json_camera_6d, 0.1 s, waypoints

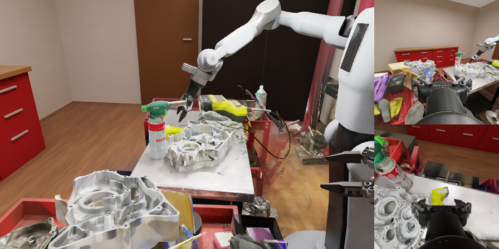R -43 -30 1202, -46 84 29, -12 -39 91, 101. L 252 85 485, -83 6 55, 50 -36 79, 102. Camera 531, 0 -92 -39
{"right": {"position": [-0.043, -0.030, 1.202], "rotation": [-0.877, -0.388, -0.283, -0.124, -0.387, 0.914], "gripper": 0.101}, "left": {"position": [0.252, 0.085, 0.485], "rotation": [-0.244, -0.933, -0.265, 0.499, -0.355, 0.791], "gripper": 0.102}}

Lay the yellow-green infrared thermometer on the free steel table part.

{"right": {"position": [-0.059, -0.005, 1.214], "rotation": [-0.877, -0.389, -0.283, -0.121, -0.390, 0.913], "gripper": 0.102}, "left": {"position": [0.252, 0.085, 0.485], "rotation": [-0.244, -0.933, -0.265, 0.499, -0.355, 0.791], "gripper": 0.102}}
